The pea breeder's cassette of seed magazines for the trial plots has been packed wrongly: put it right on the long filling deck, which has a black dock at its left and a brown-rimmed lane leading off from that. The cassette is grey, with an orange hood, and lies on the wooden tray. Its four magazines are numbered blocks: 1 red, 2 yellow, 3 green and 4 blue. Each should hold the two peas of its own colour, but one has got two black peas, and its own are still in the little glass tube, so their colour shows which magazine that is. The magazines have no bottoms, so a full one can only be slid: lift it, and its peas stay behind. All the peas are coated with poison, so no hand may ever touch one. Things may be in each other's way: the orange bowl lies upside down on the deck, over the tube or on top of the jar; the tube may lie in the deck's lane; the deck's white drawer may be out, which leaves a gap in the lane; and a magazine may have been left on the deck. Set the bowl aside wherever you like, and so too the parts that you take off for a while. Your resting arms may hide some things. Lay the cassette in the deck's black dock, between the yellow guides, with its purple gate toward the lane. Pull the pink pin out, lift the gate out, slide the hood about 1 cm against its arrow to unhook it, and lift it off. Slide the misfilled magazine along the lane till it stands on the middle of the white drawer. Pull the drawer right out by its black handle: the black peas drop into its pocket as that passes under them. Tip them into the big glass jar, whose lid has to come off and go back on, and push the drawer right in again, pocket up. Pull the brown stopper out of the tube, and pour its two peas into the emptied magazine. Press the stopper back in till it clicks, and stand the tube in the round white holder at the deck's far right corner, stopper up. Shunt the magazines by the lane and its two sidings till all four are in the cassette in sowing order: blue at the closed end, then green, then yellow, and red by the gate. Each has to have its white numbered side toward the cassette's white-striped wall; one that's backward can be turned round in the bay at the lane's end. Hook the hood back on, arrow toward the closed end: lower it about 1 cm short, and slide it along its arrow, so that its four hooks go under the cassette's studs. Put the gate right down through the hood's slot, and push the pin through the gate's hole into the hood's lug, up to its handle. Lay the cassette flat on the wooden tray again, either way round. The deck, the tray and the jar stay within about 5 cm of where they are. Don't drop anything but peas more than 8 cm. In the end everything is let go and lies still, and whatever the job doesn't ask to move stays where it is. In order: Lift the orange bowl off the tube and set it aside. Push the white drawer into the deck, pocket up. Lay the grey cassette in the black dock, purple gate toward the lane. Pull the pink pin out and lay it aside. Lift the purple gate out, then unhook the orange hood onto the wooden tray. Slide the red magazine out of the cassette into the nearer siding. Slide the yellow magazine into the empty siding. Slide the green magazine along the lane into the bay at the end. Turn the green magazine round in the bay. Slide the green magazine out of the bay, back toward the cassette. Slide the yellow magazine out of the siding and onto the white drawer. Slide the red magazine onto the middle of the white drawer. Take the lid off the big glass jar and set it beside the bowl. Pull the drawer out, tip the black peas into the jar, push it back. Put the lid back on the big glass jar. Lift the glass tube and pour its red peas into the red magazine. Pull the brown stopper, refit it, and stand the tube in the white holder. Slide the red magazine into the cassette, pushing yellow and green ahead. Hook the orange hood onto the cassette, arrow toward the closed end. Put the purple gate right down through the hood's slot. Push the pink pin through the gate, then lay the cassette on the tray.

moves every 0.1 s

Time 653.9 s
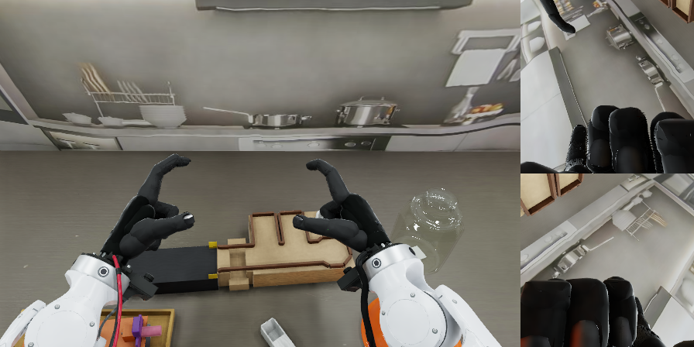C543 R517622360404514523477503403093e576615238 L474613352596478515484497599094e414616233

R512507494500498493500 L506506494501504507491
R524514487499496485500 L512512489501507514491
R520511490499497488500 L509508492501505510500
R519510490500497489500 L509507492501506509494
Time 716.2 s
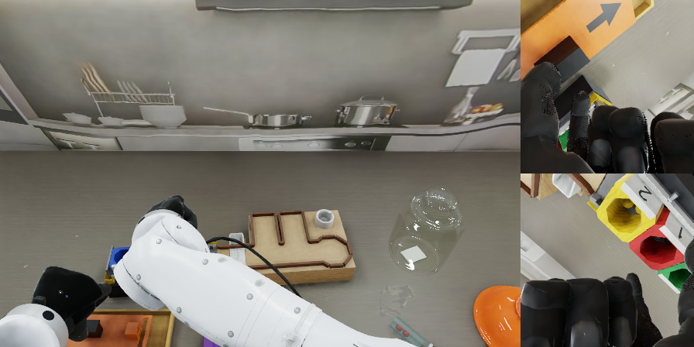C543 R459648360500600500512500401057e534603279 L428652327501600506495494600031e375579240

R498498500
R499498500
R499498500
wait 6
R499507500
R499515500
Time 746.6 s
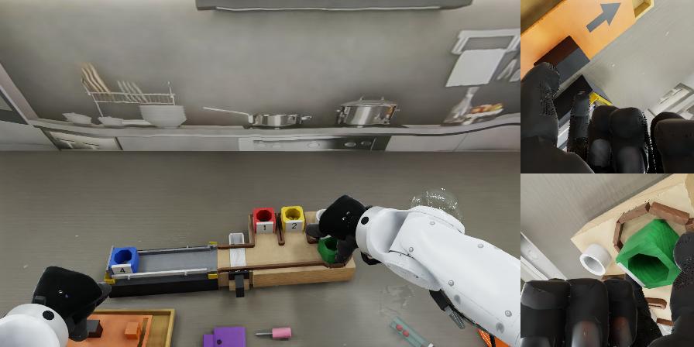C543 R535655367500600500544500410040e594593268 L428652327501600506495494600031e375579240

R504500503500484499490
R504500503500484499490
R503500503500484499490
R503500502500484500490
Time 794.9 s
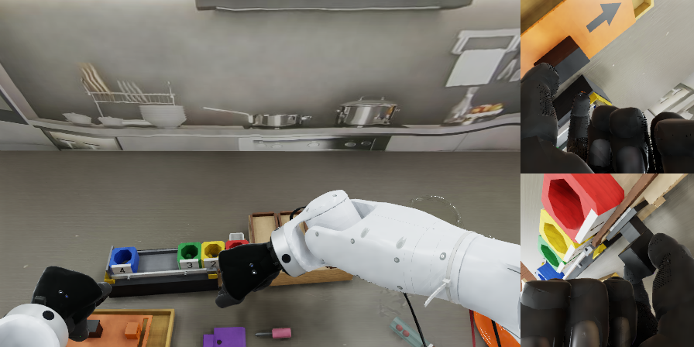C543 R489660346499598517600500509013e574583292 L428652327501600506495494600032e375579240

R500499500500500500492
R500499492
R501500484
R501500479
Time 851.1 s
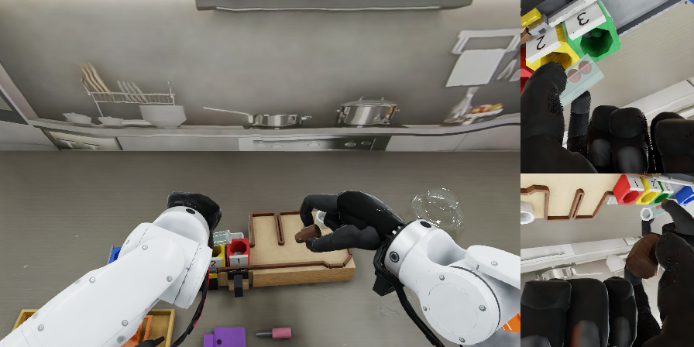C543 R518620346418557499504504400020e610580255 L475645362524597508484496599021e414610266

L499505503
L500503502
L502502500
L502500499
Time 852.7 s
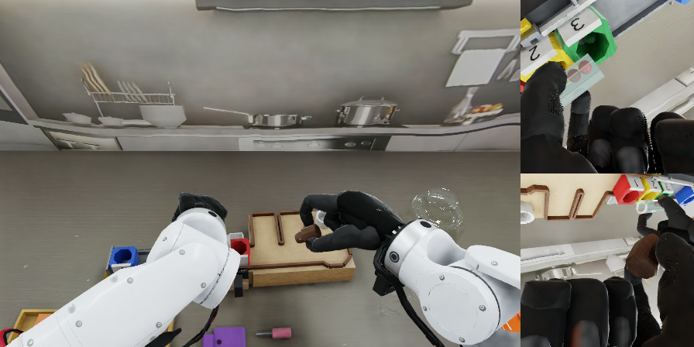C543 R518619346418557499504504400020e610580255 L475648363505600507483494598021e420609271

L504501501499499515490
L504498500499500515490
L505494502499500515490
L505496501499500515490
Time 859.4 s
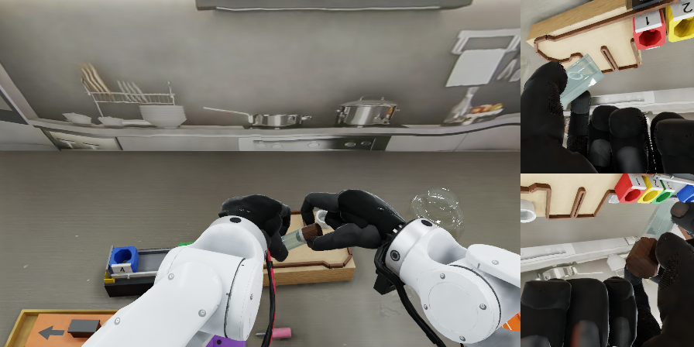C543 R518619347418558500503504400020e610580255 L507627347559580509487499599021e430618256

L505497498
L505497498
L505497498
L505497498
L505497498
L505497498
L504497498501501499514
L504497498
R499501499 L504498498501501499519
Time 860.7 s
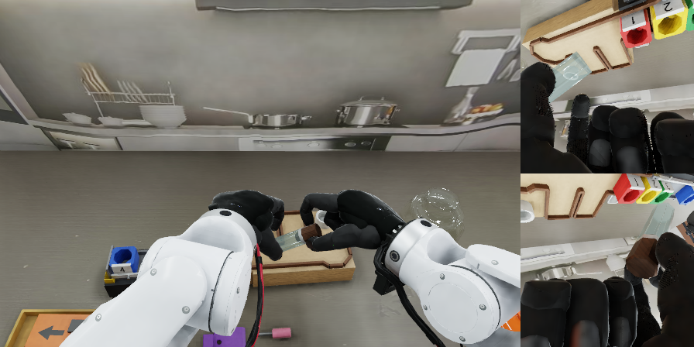C543 R518619347418557499504504400020e610580255 L502624346555583508488498599037e427617259

R504505511500500492490 L483494505500500510500
R508508523500500484490 L485502506498501515500
R510506530502500482490 L485504508498501517506
R510505531502500482490 L486505508498501517506
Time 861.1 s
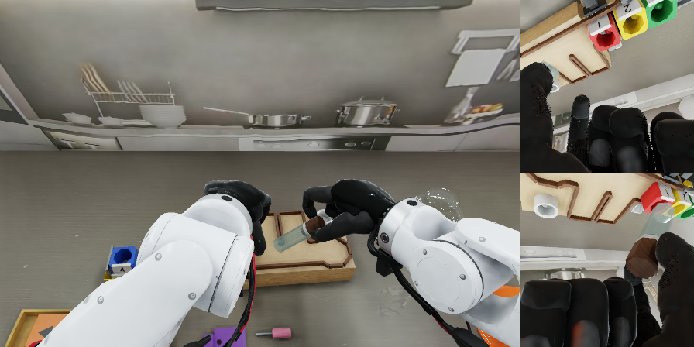C543 R521623355433574498506503400020e608580261 L496624348537593505489499599041e425614266

R510507530501500482490 L486506507499501518505
R510505531502500482490 L486506508499501518500
R510506530502500482490 L486510509498501518505
R510507530502500482490 L486512511498500517500
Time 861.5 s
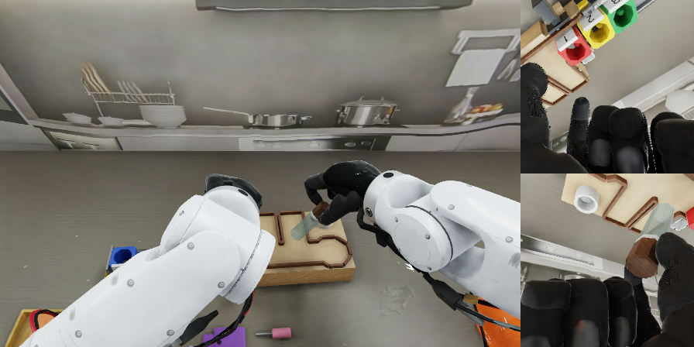C543 R525627366455590499507503400020e603580270 L490628352512599502491499600046e426610273

R508506527501500484490 L491521514498500513508
R507505523501500486490 L496529518499500508507
R506504520501500488490 L496530516499500506500e510502499
R506504518501500488490 L497528514499500504506
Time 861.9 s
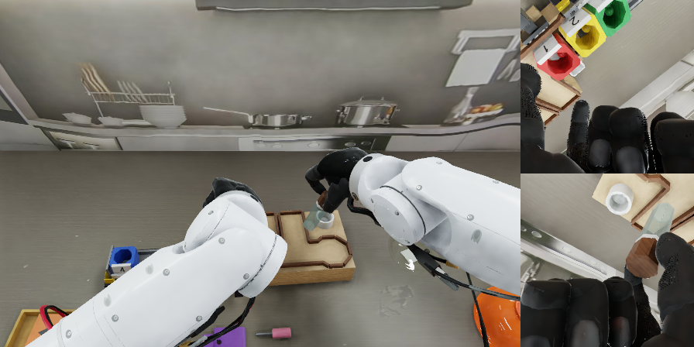C543 R528630375475597500508502400020e597579278 L488638359501600501491499600053e429609275

R505503517501500489490 L500528513499500501506
R504503515501500491490 L499525511
R504503512501500493490 L499521508
R503502508500500495490 L499514505
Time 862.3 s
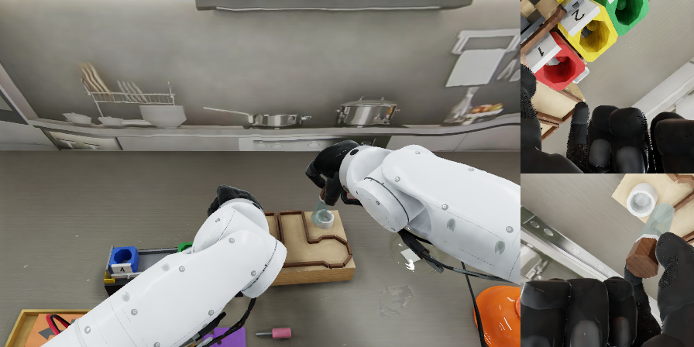C543 R530632380486599501508502400020e593578283 L489646363500600501491499600056e432610275

R503502508500500495490 L499507501
R503501510501500494490 L500502500
R503502509501500494490
R503502508500500495490
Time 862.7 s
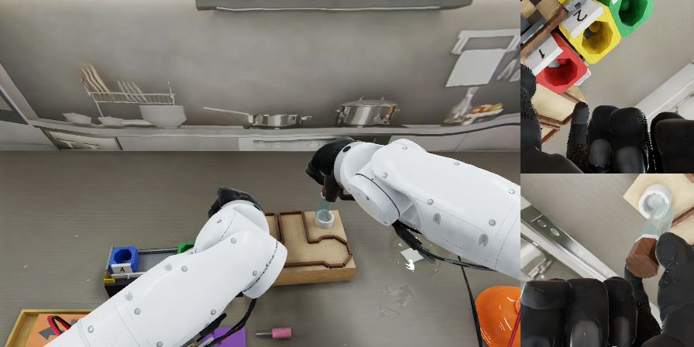C543 R531633383494600501509502400020e591577285 L489647363500600501491499600056e432610275

R503502508500500496490
R503501508501500496490
R503501507501500495490
R502501505500500496490
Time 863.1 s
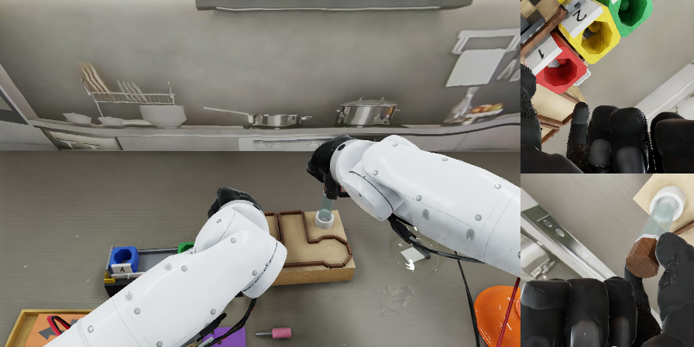C543 R532634386500600502509502400020e589577287 L489647363500600501491499600056e432610275

R500499503
R501499502
hold
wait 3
R500501501497500501490
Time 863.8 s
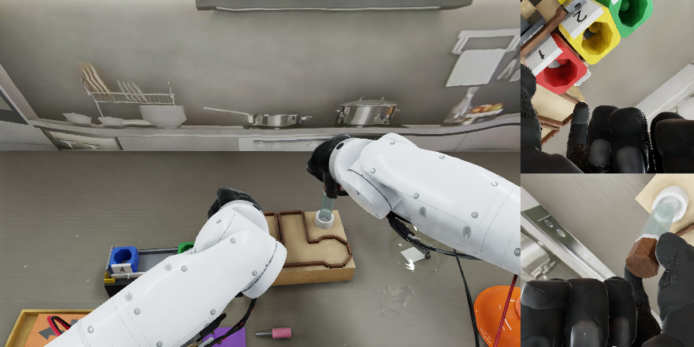C543 R532634386501600501509500400020e588576288 L489647363500600501491499600056e432610275

R500503501492500502490
R501503502495501501490
R501501503
R500504501
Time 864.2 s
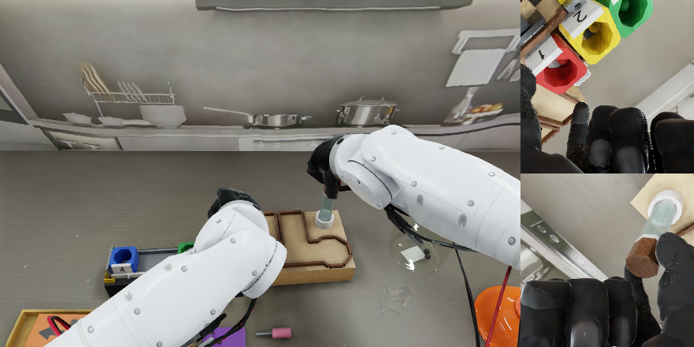C543 R532635387500600495509495401020e586576289 L489647363500600501491499600056e432610275

R500506500
R500507499
R500508500
R500506500
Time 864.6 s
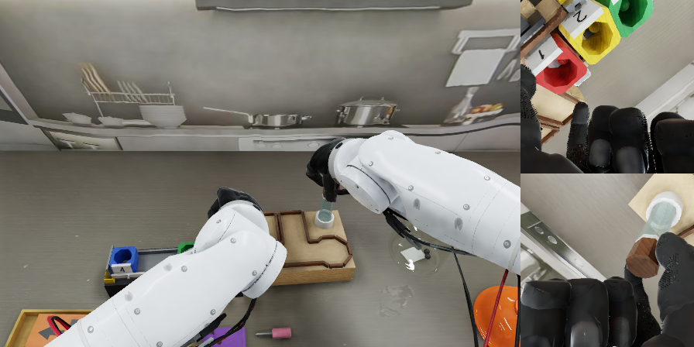C543 R532638387500600495509495400020e586577289 L489647363500600501491499600056e432610275

R500507500
R500507500
R500506499
R500506500
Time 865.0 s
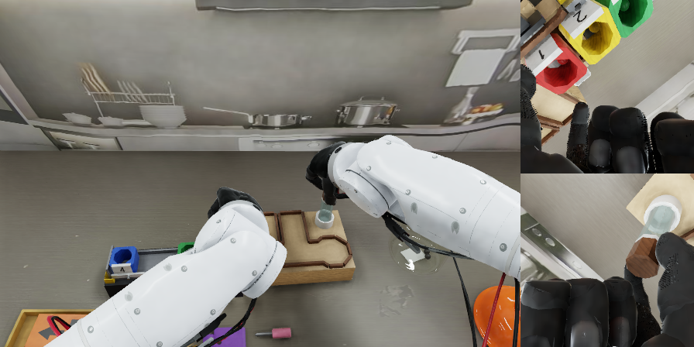C543 R532640387500600495509495400020e585578289 L489647363500600501491499600056e432610275

R500507500
R500507500
R500505499
R500500500
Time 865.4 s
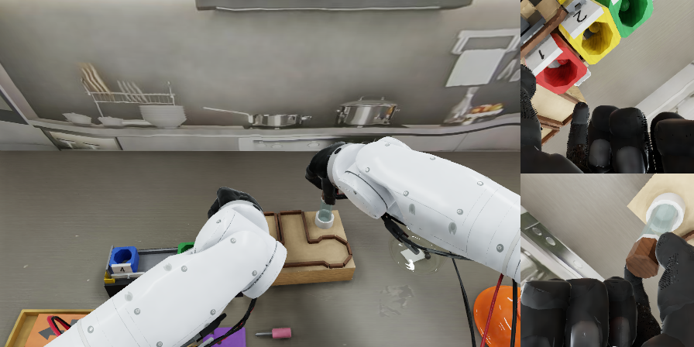C543 R532640388500600496509496400020e585578290 L489647363500600501491499600057e432610275

hold
hold
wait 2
R500501500501500500524 L499508500
R500501500501500500524 L499515500
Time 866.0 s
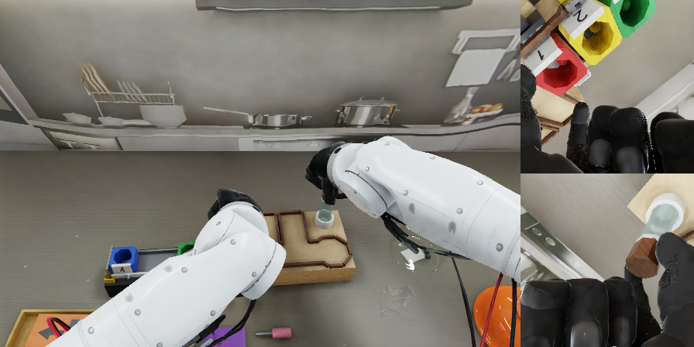C543 R532640388500600496509496400028e585578289 L488649364500600501491499600057e432610274

R498488493501500500517 L499518498
R496474486501500500505 L501517498
R496472487 L501513498
R493481481 L501507498499500500460
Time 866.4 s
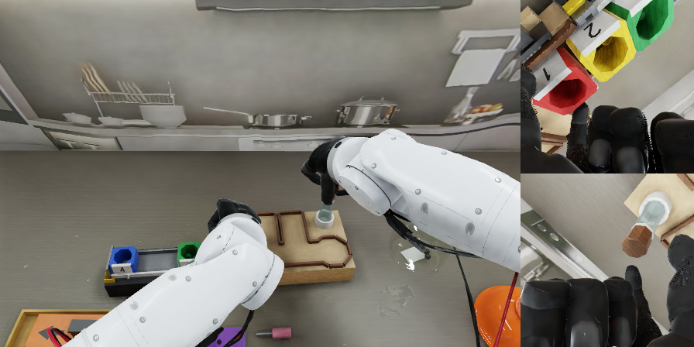C543 R530633382500600496508496400038e589576288 L488655363500600501491499600049e433611273

R491490471 L501502499500500500460
R490494467501500500500 L501500500500500500463
R490496466502500500507 L494500499500501500463
R490495465502499500507 L487499498500501500463
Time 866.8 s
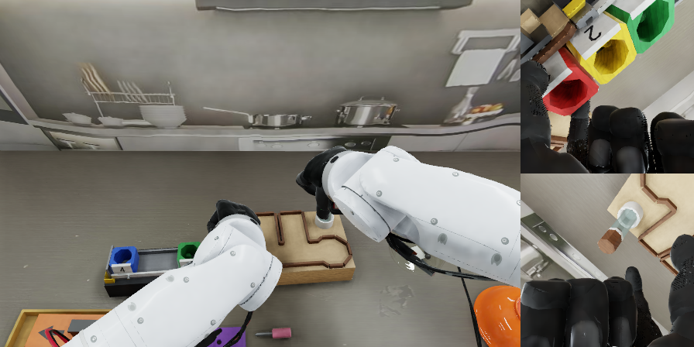C543 R526629370500600499508499400042e594575283 L487655363500600501491499600041e432611272

R490496466 L484498498
R490495467 L487499498
R490495465501500500500 L489499499
R490495466 L490500499
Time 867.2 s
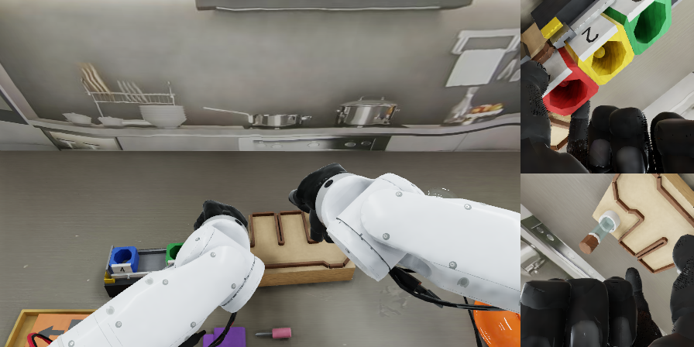C543 R522627356501600500508500400044e598575280 L481655362500600501491499600041e427611271

R494499480 L484499499
R498500494e501505496 L479500498
Re501505497 L479500498
L484500498
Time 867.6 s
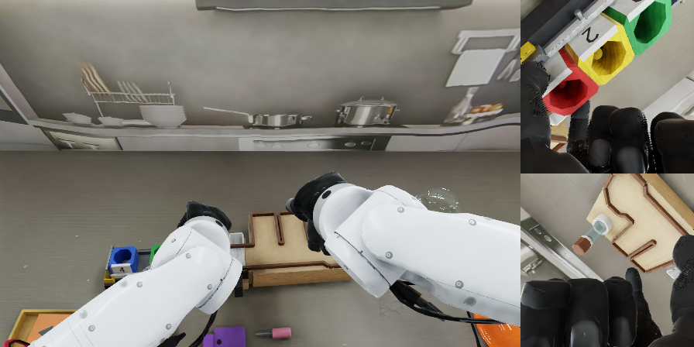C543 R521627353500600500508500400044e598576279 L474655362500600501491499600041e422611269

L488499499
L489499499
L491500499
L492500499
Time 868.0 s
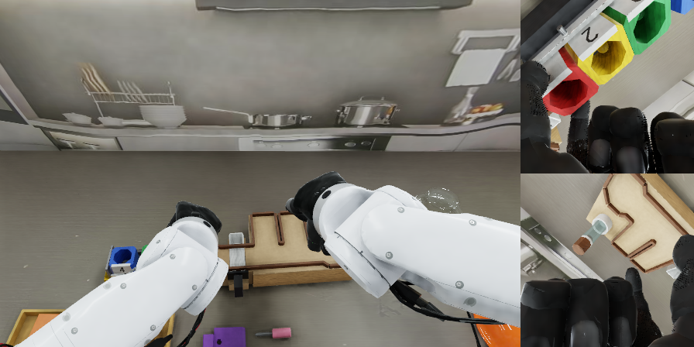C543 R521627353500600500508500400044e598576279 L470655361500600501491499600041e418611267

L493500499
L493499500
L493500500
L496500500
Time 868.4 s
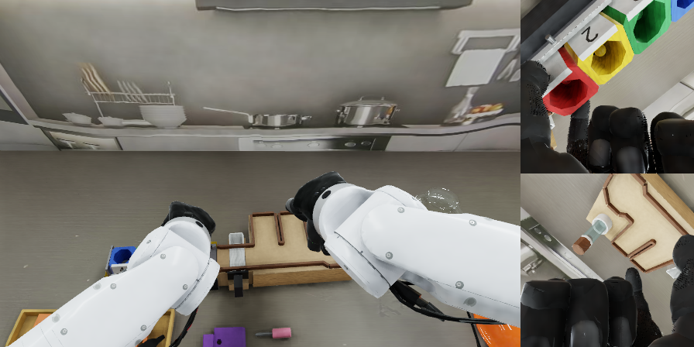C543 R521627353500600500508500400044e598576279 L467655361500600501491499600041e417611266

hold
hold
hold
hold
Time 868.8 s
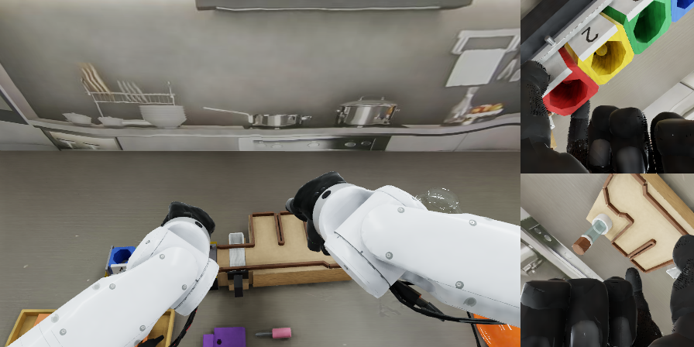C543 R521627353500600500508500400044e598576279 L467655361500600501491499600041e416611266

hold
hold
L499500500500500500519
L499500500500500500519
L499500500500500500515
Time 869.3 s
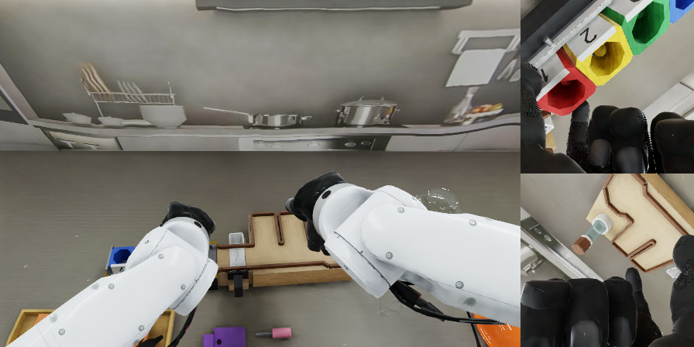C543 R521627353500600500508500400044e598576279 L467655361500600501491499600051e416611266

hold
hold
hold
hold
